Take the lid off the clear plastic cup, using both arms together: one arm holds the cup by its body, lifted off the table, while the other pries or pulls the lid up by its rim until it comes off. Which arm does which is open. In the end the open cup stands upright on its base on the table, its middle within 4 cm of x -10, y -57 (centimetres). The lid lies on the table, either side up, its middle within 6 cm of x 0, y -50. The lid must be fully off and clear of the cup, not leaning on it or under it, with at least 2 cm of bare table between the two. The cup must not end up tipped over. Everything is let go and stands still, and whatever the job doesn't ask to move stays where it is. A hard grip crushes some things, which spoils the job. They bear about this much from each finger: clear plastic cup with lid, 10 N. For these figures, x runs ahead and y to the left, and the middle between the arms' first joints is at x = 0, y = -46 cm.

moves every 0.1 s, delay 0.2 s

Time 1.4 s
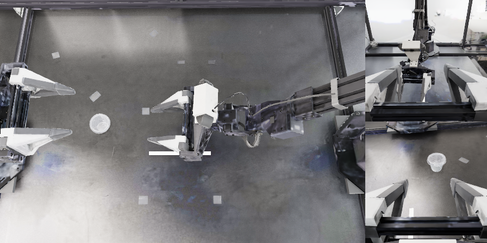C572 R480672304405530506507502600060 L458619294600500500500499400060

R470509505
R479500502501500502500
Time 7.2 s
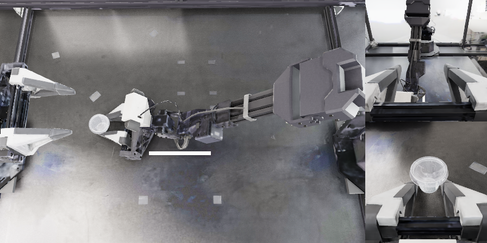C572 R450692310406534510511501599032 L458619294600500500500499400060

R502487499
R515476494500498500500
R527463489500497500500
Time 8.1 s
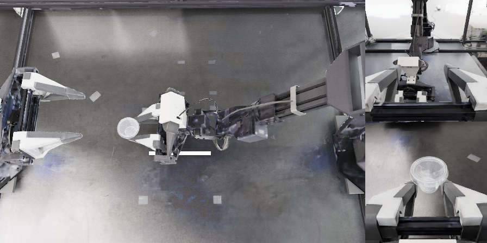C572 R473679302406534504505500600032 L462624293600505500500499400060

R570503468500494500500 L550542487501502510500
R571506469500494500500 L550543488501502511500
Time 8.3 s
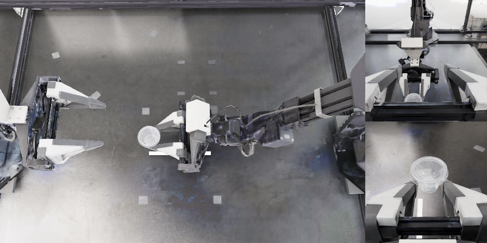C572 R485678297406534501501501600032 L470631291599512498498499400060

R561506473500494500500 L550543488501503511500
R552506478500495499500 L551543489500503511500
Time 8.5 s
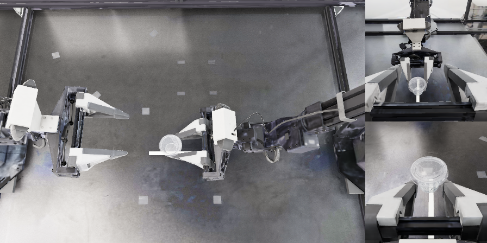C572 R496678292406533497498501600032 L478640289598520497497499400060

R537506485501497499500 L550543490500502510500
R527507489 L550543490500502510500
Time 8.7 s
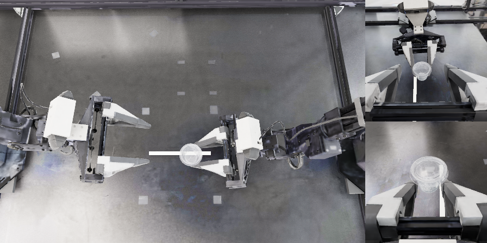C572 R504678288406533495495501600032 L485646288596526496496500400060

R516506494 L542536492500502508500
R510505496 L534530493500502507500
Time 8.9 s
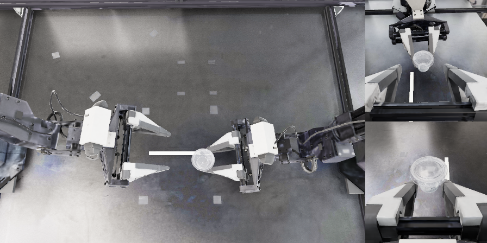C572 R512679285406532493493501600032 L496657286594535495495499400060

R506505499 L523517496500502504500
R506506498 L516508498500501502500
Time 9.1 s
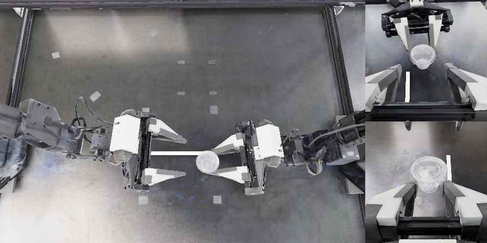C572 R513679284406532493493501600032 L503665284591541494494499400060

R506507498 L509500499
R506506498 L505494501
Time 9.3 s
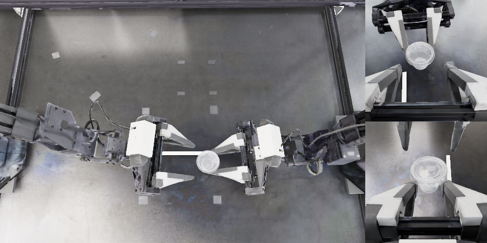C572 R513678284405532493493501600032 L506669283589544493492499400060

R505506498 L503492501
R503504498 L503491501
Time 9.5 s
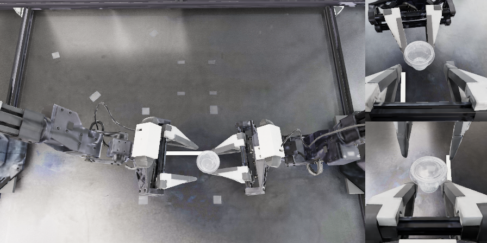C572 R514679284406532493493501600032 L508671283589545493492499400060

R502503499 L501492501
R501502500 L502491501
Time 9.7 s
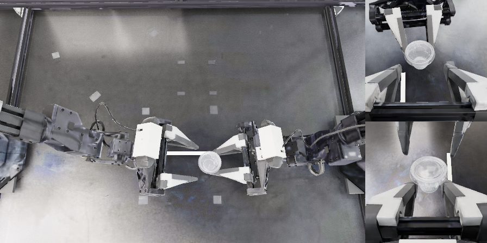C572 R514679284406533493493500600032 L508671283589545493492499400060

R501502500 L502491501
R501502500 L501492501
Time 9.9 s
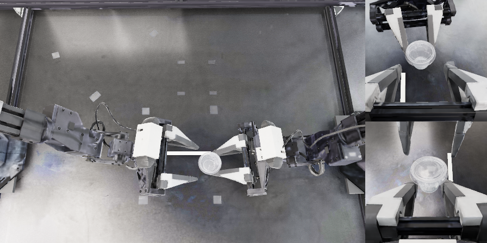C572 R514679284406533493492500600032 L508671283589545493492499400060

R500502501 L501492500
L500495500
L500498501
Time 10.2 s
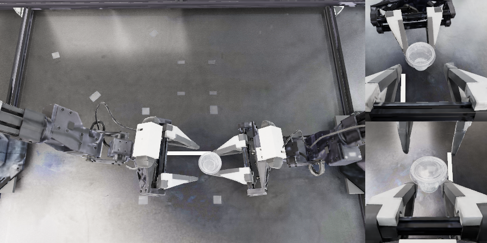C572 R515679284406533493492500600032 L508670283589544493492499400060

hold
hold
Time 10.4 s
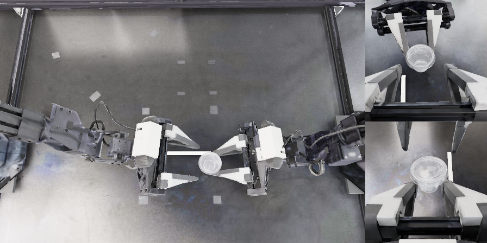C572 R515680284406533493492500600032 L508669283590544493492499400060

hold
hold
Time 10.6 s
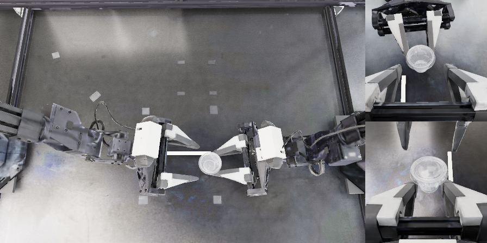C572 R515680284406533493492500600032 L508669283590544493492499400060

L505503501
L511506501
L515509501
L515513501
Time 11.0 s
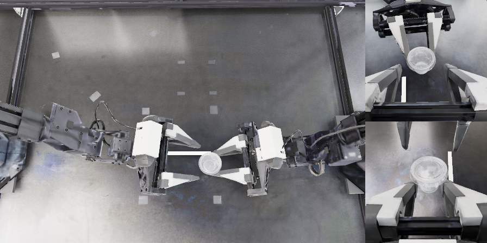C572 R515680284406533493492500600032 L509668283590543493492499400060

L512514500
L511512500
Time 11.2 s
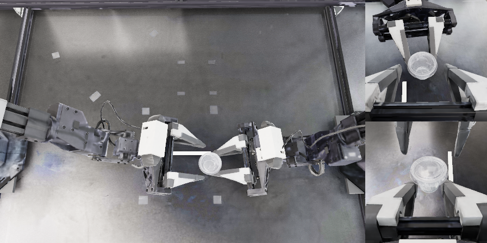C572 R515680284406533493492500600032 L512669283590542493492499400060

L507512500
L505510499
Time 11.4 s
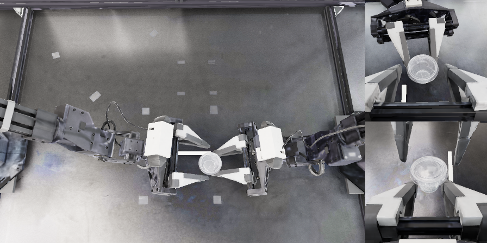C572 R515680284406533493492500600032 L514670283590542493492500400060

L502509500
L501507500
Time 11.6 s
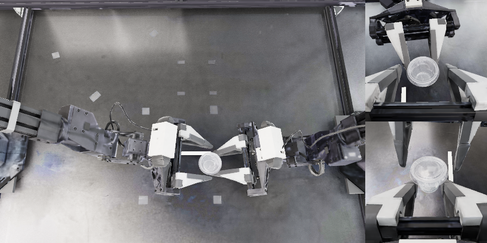C572 R515680284406533493492500600032 L515670283590542493492500400060

L500507500499500501495
L500507500499500502495
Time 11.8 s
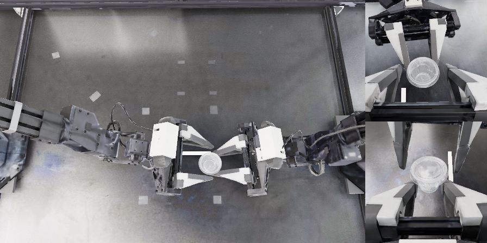C572 R515680284406533493492500600032 L516671283590543493492500400060

L500507500500500502494
L500506499500500501494
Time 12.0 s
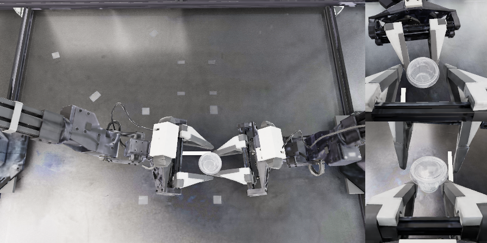C572 R515680284406533493492500600032 L516671283590543493492499400057

L500502500500500500494
L500501499500500500494
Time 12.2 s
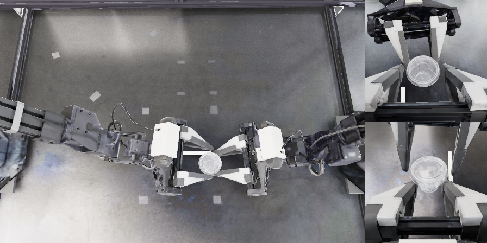C572 R515680284406533493492500600032 L516672284590544493492499400053

L499501500500500500494
L499501499500500500495
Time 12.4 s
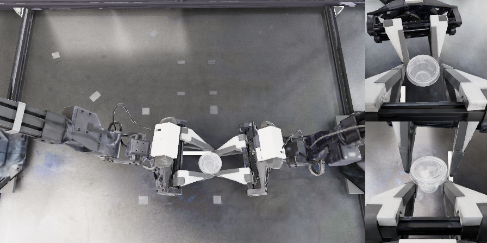C572 R515680284406533493492500600032 L516672284590544493492499400050

L499501499500500500495
L500501500500500500507
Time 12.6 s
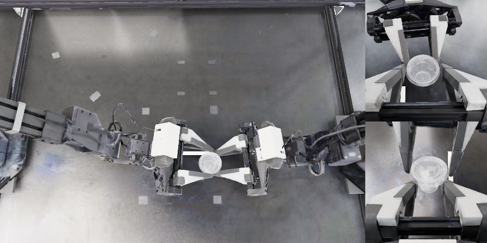C572 R515680284406533493492500600032 L516672284590544493492499400049

L499498499
L499498499
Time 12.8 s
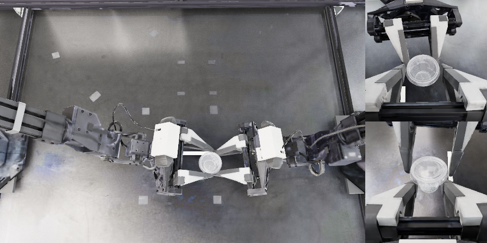C572 R515680284406533493492500600032 L516672284590543493493499400049

L499496499
L499494499
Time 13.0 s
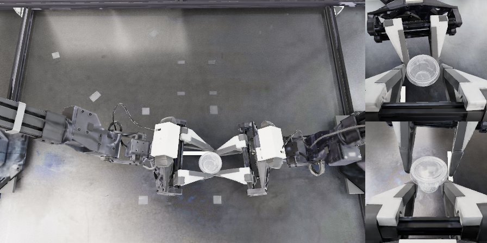C572 R515680284406533493492500600032 L516672284590543493493498400049

L500490500
L500487500
L500485499
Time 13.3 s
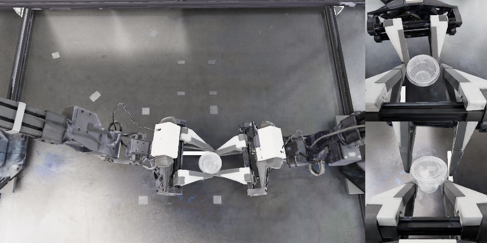C572 R515680284406533493492500600032 L516672284590544493493499400049

L500481500
L501480500
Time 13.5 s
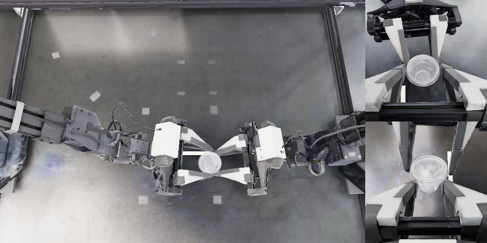C572 R515680284406533493492500600032 L516672284589545493493499400049

L502482500
L502485500
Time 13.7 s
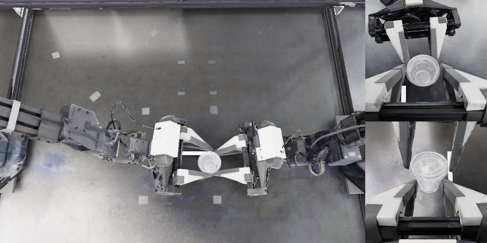C572 R515680284406533493492500600032 L516671284589545493493499400049

L501488499
L502488500
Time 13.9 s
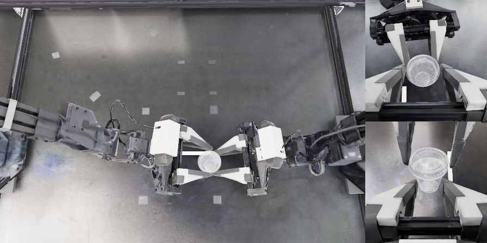C572 R515680284406533493492500600032 L515669284589545493493499400049

L502489499
L502489500
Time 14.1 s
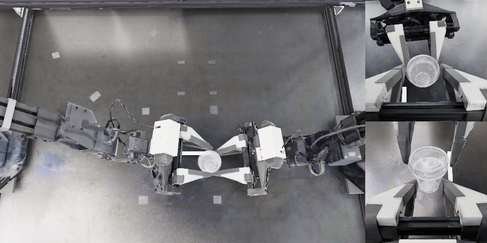C572 R515680284406533493492500600032 L515669284589545493493499400049

L502490500
L501492500
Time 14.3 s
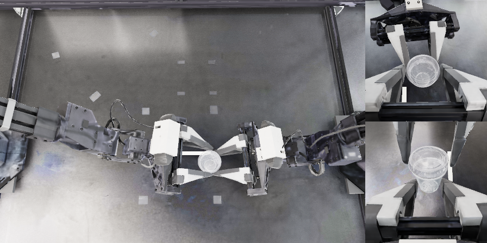C572 R515680284406533493492500600032 L515668284589545493493499400049

L501495500
L501497500
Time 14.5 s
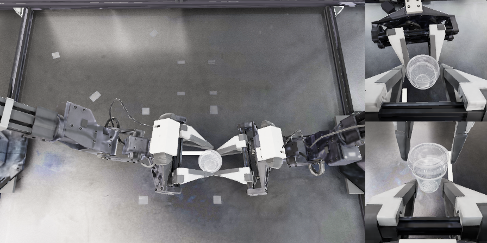C572 R515680284406533493492500600032 L516667284589544493492499400049

hold
hold
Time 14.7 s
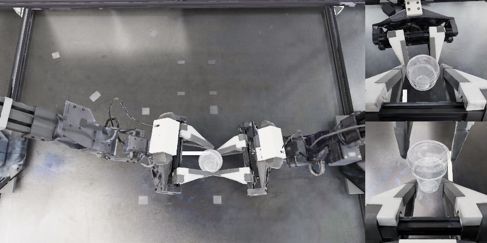C572 R515680284406533493492500600032 L516666284590544493492499400049

hold
R503501495499498500500 L498499501
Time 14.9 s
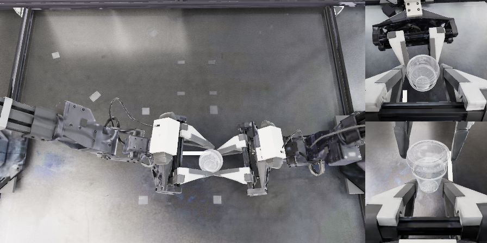C572 R515680284406533493492500600032 L516666284590544493492499400049

R506501491500497500500 L496499504
R512504483500495500500 L491499509
R515505476499493500500 L486502515500498501500
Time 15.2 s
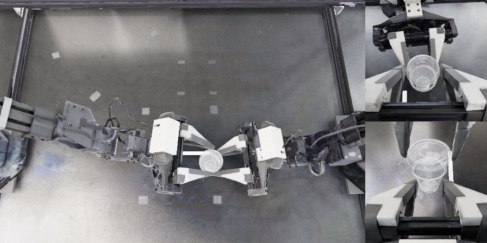C572 R515680284406534492492500600032 L516665283590543492492499400049

R517508473500492500500 L482514520500497501500
R518511473500492500500 L482524519500497501500
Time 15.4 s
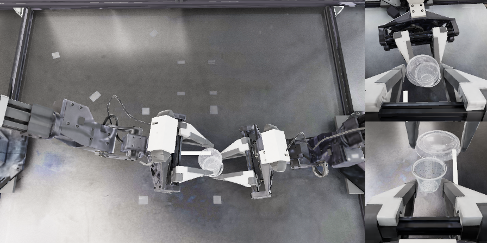C572 R517680281406533489489500599032 L515665285590543492492499400049

R516512476500493500500 L484537515500497502500
R514513479500494500500 L487549511500497502500
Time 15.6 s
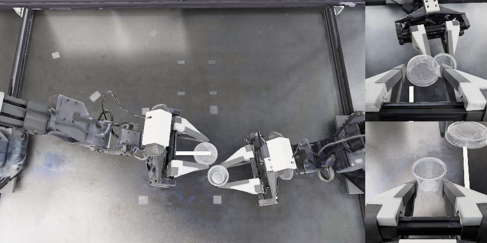C572 R520682276407533485484500599032 L513665288591542494494499400049

R511514484500495500500 L490552506501498503500
R510514487500495500500 L492548505501498503500
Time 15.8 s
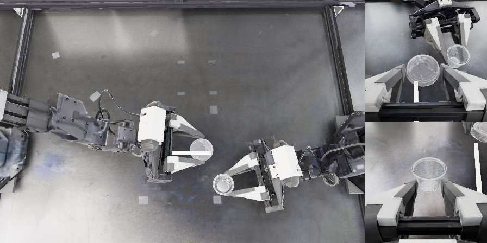C572 R523684272408533481480500598032 L511670290591541495496498400049

R507514492500496499500 L492541504501498503500
R505512494500497499500 L493535503501498503500
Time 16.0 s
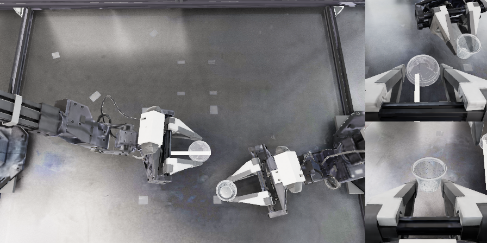C572 R524686270408533478477500597032 L510677291591541496497498400049

R503509496 L493528501501499503500
R502506497 L493522501501499503500
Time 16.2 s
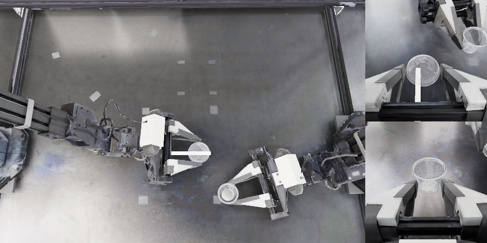C572 R525688268409533476475500597032 L510682292591541497498498400049

R502503498 L493517499501500503500
R500501498 L494513499
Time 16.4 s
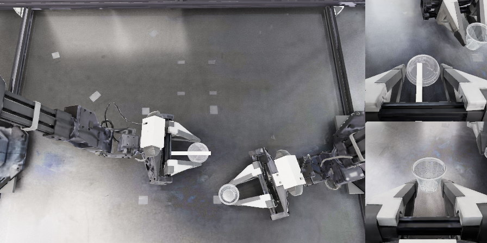C572 R526689268409534476475500597032 L510685292591542499499498400049

R500500498 L493513499501501503500
R500500498 L494512499
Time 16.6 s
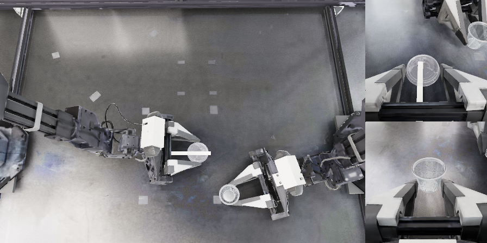C572 R526690268409534476474500597032 L510685292591542499500498400049

L494512499
L494512499
R501501498 L495510500
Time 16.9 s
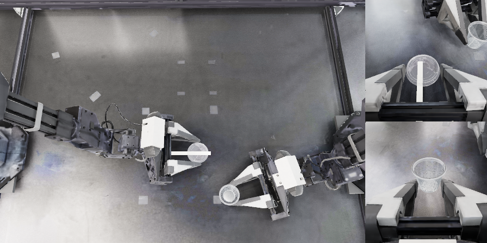C572 R526690268409534476474500597032 L510686292591542499500498400049

L496505500
L497503499
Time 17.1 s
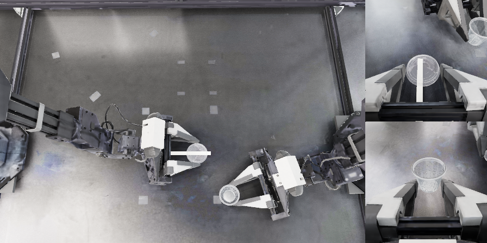C572 R526690268409534476474500597032 L509687292590543499499498400049

hold
hold
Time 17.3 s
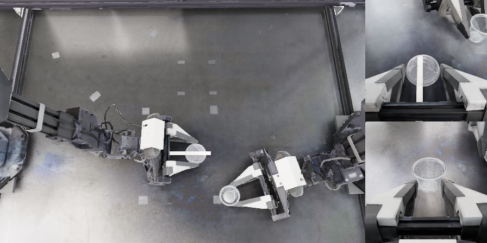C572 R526690268409534475474500596032 L509688292590543499499499400049

hold
R499500500499499500529 L499501500500500500514
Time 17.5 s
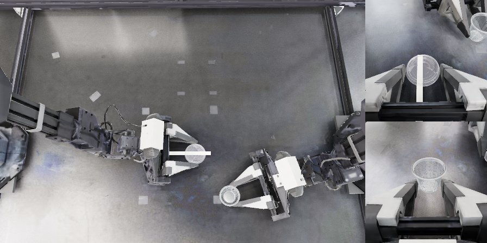C572 R526690268409534475474500596032 L509688292590544499499499400049

R500500500500499500529 L500501499500500500511
R499500502500500500518 L500500499500500500507
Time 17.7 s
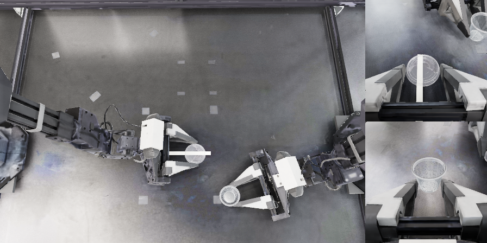C572 R526690267409534475473500596037 L508688292590544499499499400050

R499500503
R499499502
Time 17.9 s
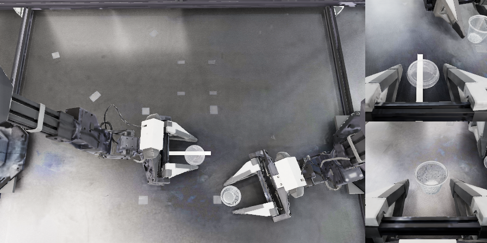C572 R526690267410534474472500596058 L508688292590544499499499400058

hold
hold
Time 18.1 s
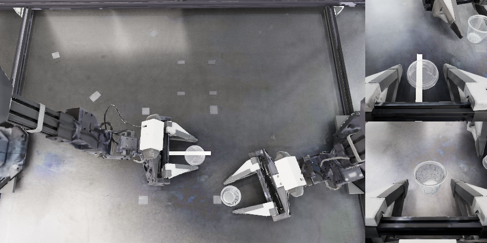C572 R526690267410534474473500596060 L508688292590544499499499400059

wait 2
R504497501 L495497499
R510494502 L490495500
R521484505 L480482501
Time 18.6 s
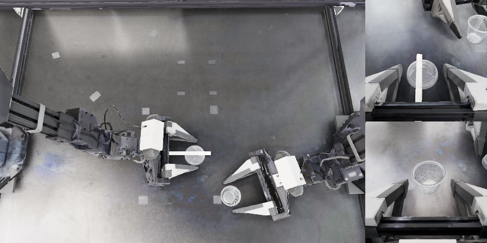C572 R526690268410534474473500596060 L508689292590544499499499400059

R530474508 L472469501
R529465508 L473459500
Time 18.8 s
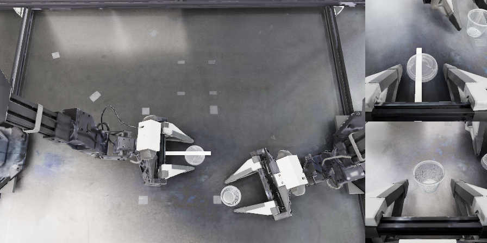C572 R528689268410534474473500596060 L505689292589545499499499400059

R527461508 L476455501
R520470505 L484465501
